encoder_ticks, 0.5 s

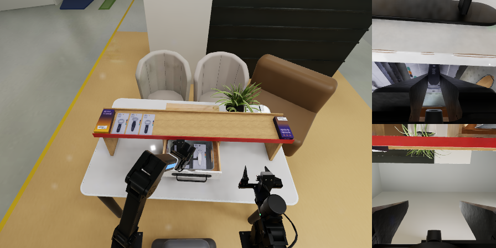R joints -2 -2 0 0 0 -3, 245 -271 351, 100 -3 -3, 3 100 -2, 84. L joints -35 118 67 -8 -17 -31, 407 47 158, 56 0 -83, -1 100 0, 17. Camera -116 57 1095, 63 -4 -77, -2 -100 3
2020,2031,2051,2046,2050,2012,84,1647,3394,2807,1953,1853,1693,17

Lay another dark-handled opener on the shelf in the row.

2020,2031,2051,2046,2050,2012,84,1668,3389,2924,1747,1908,1693,0
